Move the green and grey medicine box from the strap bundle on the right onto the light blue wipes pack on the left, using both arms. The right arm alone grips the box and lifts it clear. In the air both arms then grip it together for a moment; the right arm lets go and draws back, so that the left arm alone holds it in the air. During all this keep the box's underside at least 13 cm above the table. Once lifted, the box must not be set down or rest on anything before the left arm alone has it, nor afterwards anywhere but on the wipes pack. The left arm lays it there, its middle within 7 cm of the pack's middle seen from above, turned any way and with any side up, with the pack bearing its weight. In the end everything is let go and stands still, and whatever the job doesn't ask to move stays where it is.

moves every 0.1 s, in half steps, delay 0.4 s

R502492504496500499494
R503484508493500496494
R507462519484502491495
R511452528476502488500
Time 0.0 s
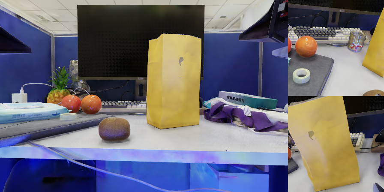C502 R552483324467496594592520534089 L440488323536503593593486465090

R516444546469502487500
R520444557462502486500
R520454559464500490500
R520470557467500493500
R519480551470500495500
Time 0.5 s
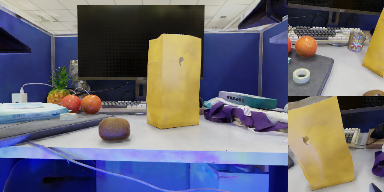C502 R554473330469513594594519528082 L440488323536503593593486465090

R524482555474500496500
R529486559473500498500
R529490562472500499500
R515496534482498500500
R520502533485498503500
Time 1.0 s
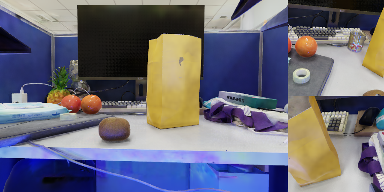C502 R561464345473539588596520521082 L440488323536503593593486465090

R529502546482498503500
R539504559478500505500
R523504535485500503500
R524508531486498504500
R533512541482498506500
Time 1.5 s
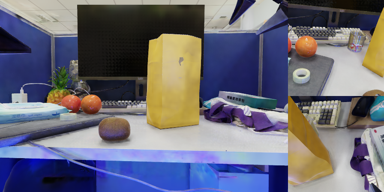C502 R569463360473555579596525516082 L440488323536503593593486465090

R545520552478500507500
R526516531485500505500
R526518525486500507500
R535520533487500510500
R547532540482500511500
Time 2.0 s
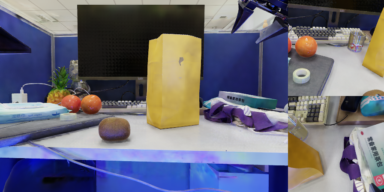C502 R578467371471565570595531510082 L440488323536503593593486465090

R527522523488498508500
R527522518488498508500
R536524526488500511500
R549540529484502513500
R529530515487500510500
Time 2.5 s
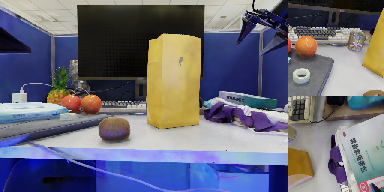C502 R587473380468571563593537505082 L440488323536503593593486465090

R525528511490500512500
R534532516491500513500
R544544517488502514500
R530532508488500511500
R520522504491500511500
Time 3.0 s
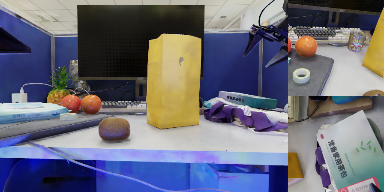C502 R597481386464574557590545499082 L440488323536503593593486465090

R516518503494498510500
R517522502494500510500
R516518500495500509500
R509512502496500507500
R503506500498498506500
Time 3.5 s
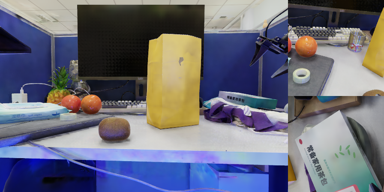C502 R605488389460575553586550494082 L440488323536503593593486465090

R501506498498498506500
R504506498498500506500
R506506500498500506500
R506506500498500506500
R501504498498498506500
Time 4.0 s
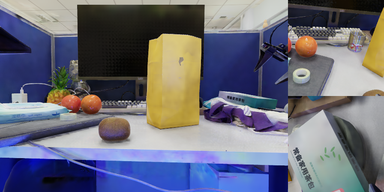C502 R609492390458575550585553491082 L440488323536503593593486465090

R497500497
R493496496
R493496496
R493496496
R494496498
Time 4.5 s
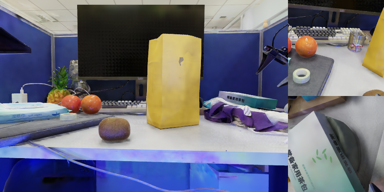C502 R611495390457576549584554490082 L440488323536503593593486465090

R497494497
R498494499
hold
hold
hold
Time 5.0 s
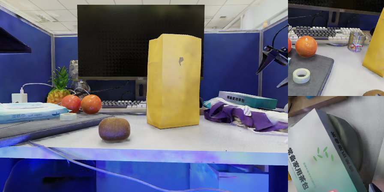C502 R610495390455575549583555490082 L440488323536503593593486465090

R496506505
R491516508
R483534517
R476546522
R474548525
R479546524503504497500
R480538520503504497500
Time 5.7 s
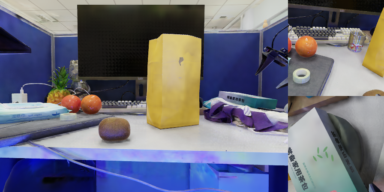C502 R608499391455575548582556491082 L440488323536503593593486465090

R480530517
R481514507
R479502497
R480490493
R477486490
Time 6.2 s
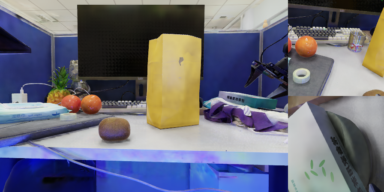C502 R601508394454574549582556491082 L440488323536503593593486465090

R472484489
R472486487
R477488490
R482492493
R494484495
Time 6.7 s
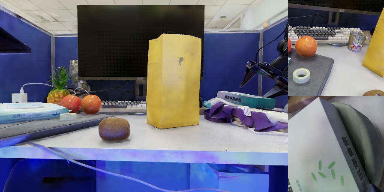C502 R596506392456575549583555491082 L440488323536503593593486465090

R505472494
R516444485
R524424478
R522432477
R514452480
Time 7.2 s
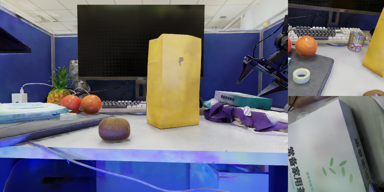C502 R593502390456575550583555491082 L440488323536503593593486465090

R506482487
R500498494
R500508497
R502508501
R502508501
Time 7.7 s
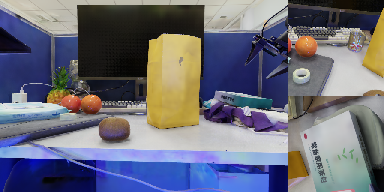C502 R598486386456574551583555491082 L440488323536503593593486465090

R502508501
R502508501
R502506501
hold
hold
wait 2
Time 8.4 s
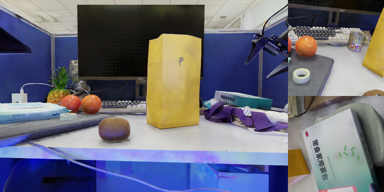C502 R598487386456574550583555491082 L440488323536503593593486465090

R498502499502504501500
R495502496503508503500
R491498492509516508500
R487492491514522512500
R482490493518528516500
R481492492520532520500
R478492492521534521500
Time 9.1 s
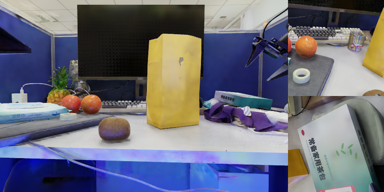C502 R597490384457573552581557487082 L440488323536503593593486465090

R478490492521534521500
R480490493521534521500
R482490493523536520500
R485492493521536518500
R485490493521536518500
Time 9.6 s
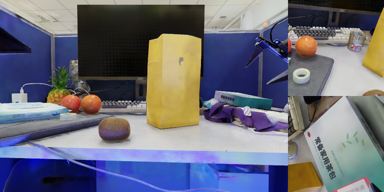C502 R591491378463559572566571475082 L440488323536503593593486465090

R487490491523536520500
R486492488521538521500
R488492490521538521500
R488492490523538520500
R489494488523538520500
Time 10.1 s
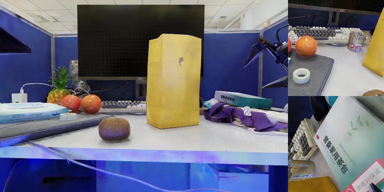C502 R586493374476545586549582471082 L440488323536503593593486465090

R489496485523538520500
R489496485524538521500
R490496484524538521500
R492498485523538522500
R492500482523540522500
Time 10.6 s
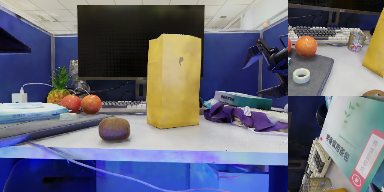C502 R581496370495532595528592471082 L440488323536503593593486465090

R493502481523540522500
R494502479523540522500
R500494487517526514500
R502494486515524513500
R497500485514524515500
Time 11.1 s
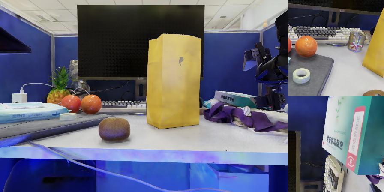C502 R576500365517519597507598480082 L440488323536503593593486465090

R496504483514524515500
R502498489511518509500
R502498489509516508500
R499502489511518509500
R498502487511518512500
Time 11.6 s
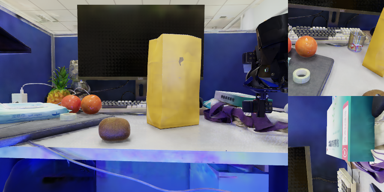C502 R573501362533512594494599489082 L440488323536503593593486465090

R502498489509514511500
R503498490508514507500
R501502490508514507500
R501500493506510505500
R505496494505506504500
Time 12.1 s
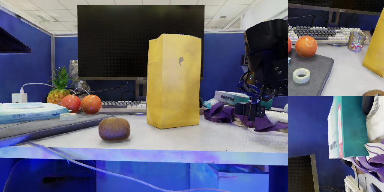C502 R572502360542509591488599496082 L440488323536503593593486465090

R505496497
R505498497
R505498497
R505498497
R504500495
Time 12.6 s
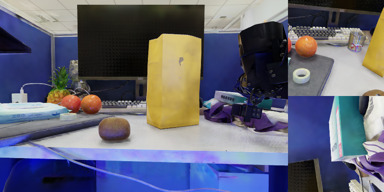C502 R572502360545508589485599499082 L440488323536503593593486465090

hold
hold
hold
hold
R502504507
R507508514
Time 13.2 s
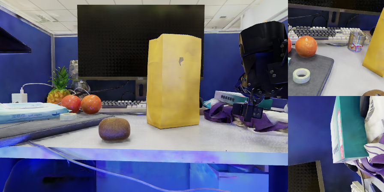C502 R572502359547507588485599500082 L440488323536503593593486465090

R514516530
R517522541500498503500
R518522544
R516518540
R509510526
R507504522
